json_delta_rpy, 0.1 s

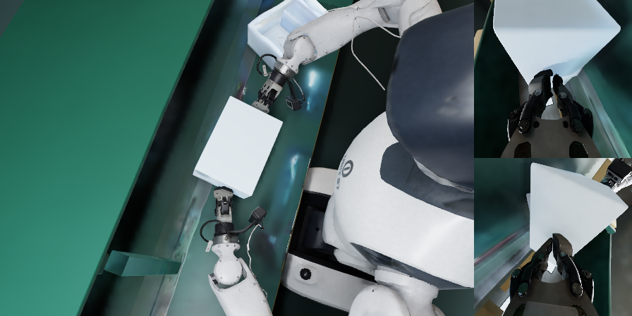R 358 -238 93, 29 86 -43, -39 51 77, 0. L 383 47 94, 36 -91 -22, 4 25 -97, 0. Camera 285 204 1091, 8 -26 -96, -95 -30 0

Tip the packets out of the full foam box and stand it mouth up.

{"right": {"position": {"x": -0.7, "y": -0.6, "z": 1.4}, "rotation": {"roll": -0.6, "pitch": -1.9, "yaw": 1.0}}, "left": {"position": {"x": -0.4, "y": 0.4, "z": 1.4}, "rotation": {"roll": 0.6, "pitch": -1.5, "yaw": -0.6}, "grip": 0.01}}
